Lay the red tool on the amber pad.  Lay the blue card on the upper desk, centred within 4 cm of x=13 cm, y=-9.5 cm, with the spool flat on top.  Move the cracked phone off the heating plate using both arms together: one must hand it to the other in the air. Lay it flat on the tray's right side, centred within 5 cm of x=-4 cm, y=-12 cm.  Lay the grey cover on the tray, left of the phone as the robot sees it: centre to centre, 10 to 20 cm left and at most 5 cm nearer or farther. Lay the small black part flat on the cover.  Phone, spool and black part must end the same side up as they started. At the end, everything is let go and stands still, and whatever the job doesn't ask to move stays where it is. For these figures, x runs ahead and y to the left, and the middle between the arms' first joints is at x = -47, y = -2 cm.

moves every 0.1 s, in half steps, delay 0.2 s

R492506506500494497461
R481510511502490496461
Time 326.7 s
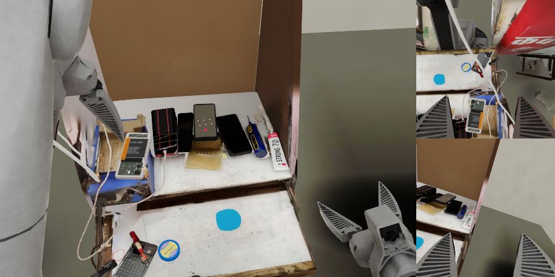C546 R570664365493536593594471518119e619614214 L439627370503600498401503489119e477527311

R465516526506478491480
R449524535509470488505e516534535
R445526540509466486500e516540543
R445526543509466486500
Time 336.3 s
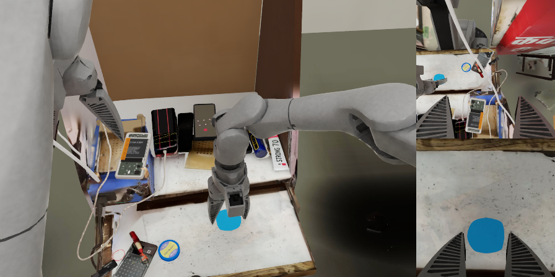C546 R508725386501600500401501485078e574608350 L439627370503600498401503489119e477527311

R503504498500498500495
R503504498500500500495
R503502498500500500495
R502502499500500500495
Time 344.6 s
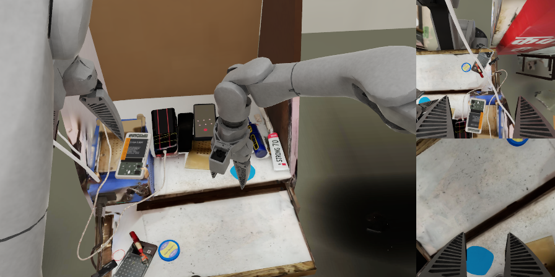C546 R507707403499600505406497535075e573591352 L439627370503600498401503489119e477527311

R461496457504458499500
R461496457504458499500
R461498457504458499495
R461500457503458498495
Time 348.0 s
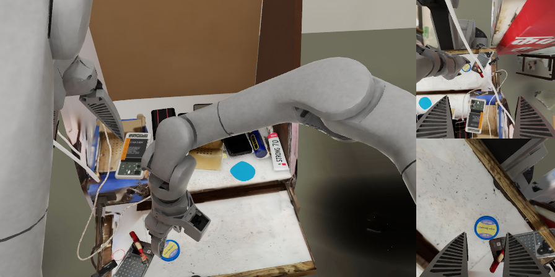C546 R469714362489599508447501415070e550594349 L439627370503600498401503489119e477527311

R502544499
R500536497e495542494
R498524501e499536496
R505518496
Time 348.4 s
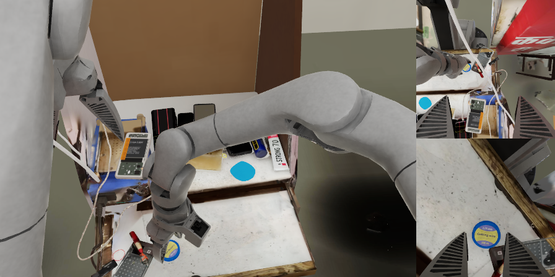C546 R469721362489599508448501415070e548598349 L439627370503600498401503489119e477527311

R504508499
hold
R502500503502500499495
R502500503502500499495
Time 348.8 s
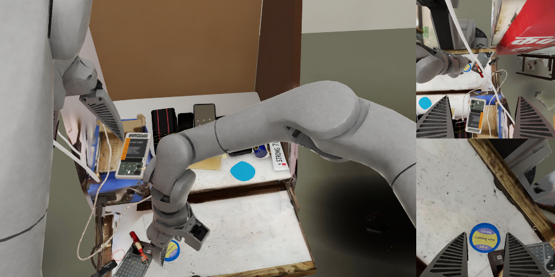C546 R469724362489599508448501415070e548602348 L439627370503600498401503489119e477527311

R501500502502500499494
R500500500500500500494
R500500500500500500494
R500500500500500500494
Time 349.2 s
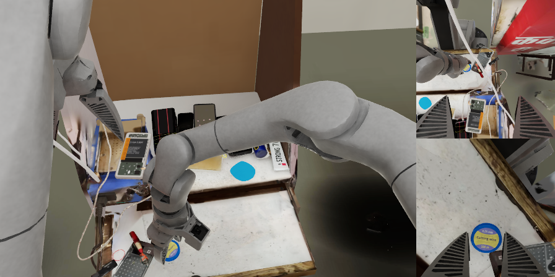C546 R469724362490599508448502415060e548602348 L439627370503600498401503489119e477527311

R500500500500500500494
R500500500500500500494
R500500500500500500495
R500500500500500500495
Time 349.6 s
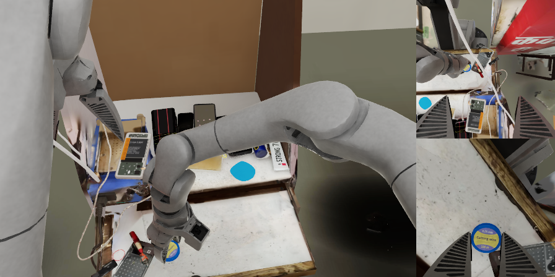C546 R469724362489599508448502415054e548602348 L439627370503600498401503489119e477527311

R500494500500500500507
R500488500
R504468502
R508450504
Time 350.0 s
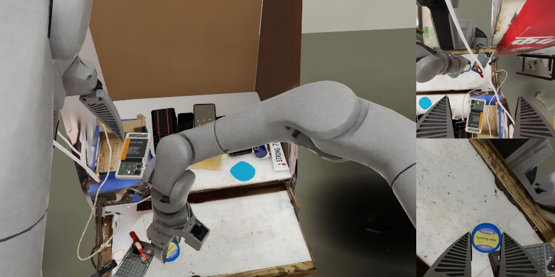C546 R469724362489599508448502415054e549602348 L439627370503600498401503489119e477527311

R516436505e525470511
R520430507e530468510
R521448505
R515462507
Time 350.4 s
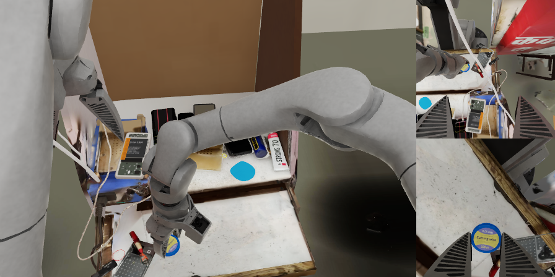C546 R471713362489599508448501415054e552597350 L439627370503600498401503489119e477527311

R506480505
R502490503
R501496502
R501496502
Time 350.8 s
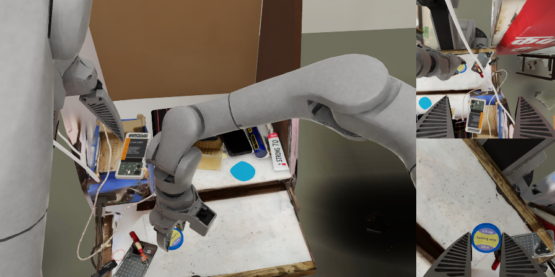C546 R473708362489599508448502415054e554593351 L439627370503600498401503489119e477527311

R501496502
R500496500
hold
hold
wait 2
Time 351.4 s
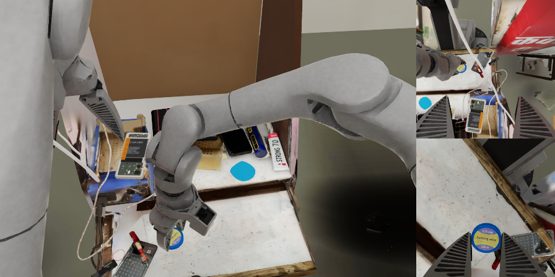C546 R473708362489599508448502415054e555593351 L439627370503600498401503489119e477527311

R509498513
R521496525
R533494545
R544494557
R543494555
R545494554
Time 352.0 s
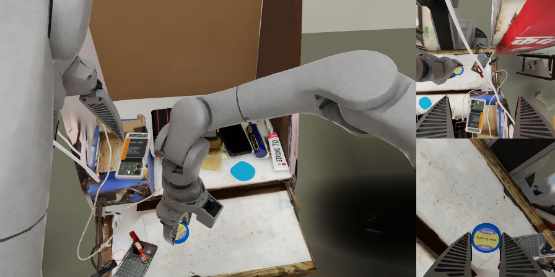C546 R477707367489599508448501414054e558592351 L439627370503600498401503489119e477527311

R550494558
R552496561
R552496561
R552496561
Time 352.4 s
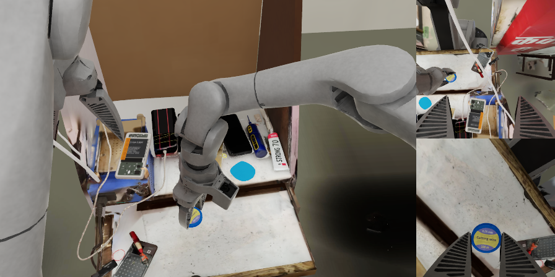C546 R487705379489599508448501414054e564591352 L439627370503600498401503489119e477527311

R553494558
R553498558
R552500561
R547502554
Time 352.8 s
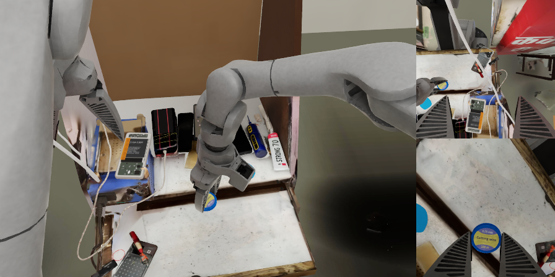C546 R496704390489599508448501414054e568591352 L439627370503600498401503489119e477527311

R548504552
R550506555
R542506546
R538506549
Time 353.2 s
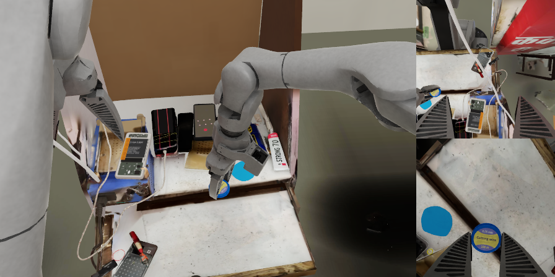C546 R504705399489599508448501414054e570591352 L439627370503600498401503489119e477527311

R541506556
R536506548
R528508539
R526510535
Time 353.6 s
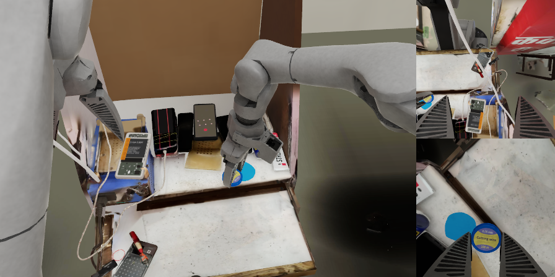C546 R513705409490599508448501415054e571592352 L439627370503600498401503489119e477527311

R523512531
R517510523
R512510516
R509512513
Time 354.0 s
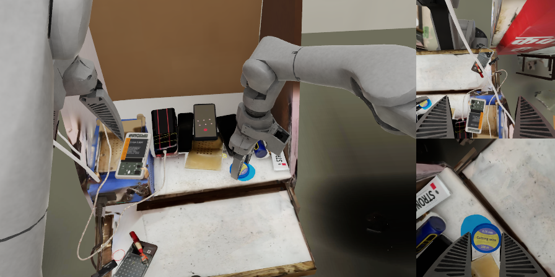C546 R518706415489599508447501415054e571593352 L439627370503600498401503489119e477527311

R507516510
R508516507
R506514505
R508514507
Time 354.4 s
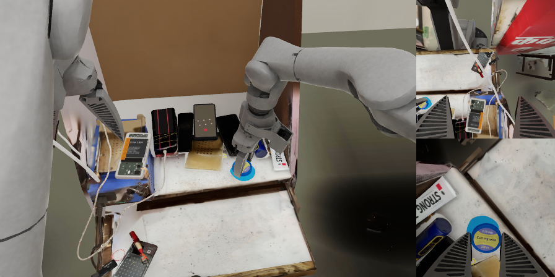C546 R519707417489599508447501415054e570594352 L439627370503600498401503489119e477527311

R504512505
R501514502
R500516500
R503514500
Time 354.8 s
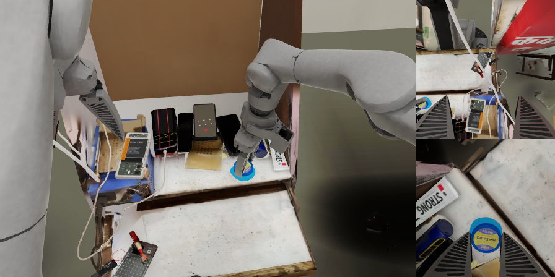C546 R520709418489599508447501415054e570595352 L439627370503600498401503489119e477527311

R503510500
R503506500
R501506502
R501506502
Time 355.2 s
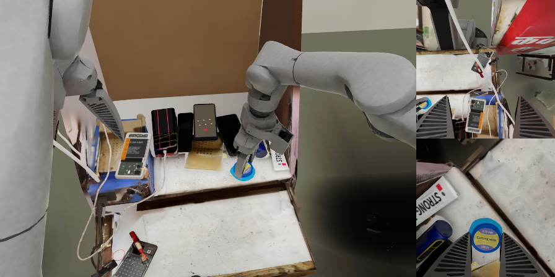C546 R520710418489599508447501415054e570596352 L439627370503600498401503489119e477527311

R500504500
hold
hold
hold
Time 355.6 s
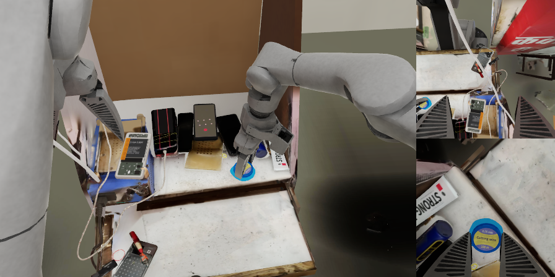C546 R520710418489599508448502415054e569596352 L439627370503600498401503489119e477527311

hold
hold
R500500500500500500515
R500500500500500500515
R500500500500500500510
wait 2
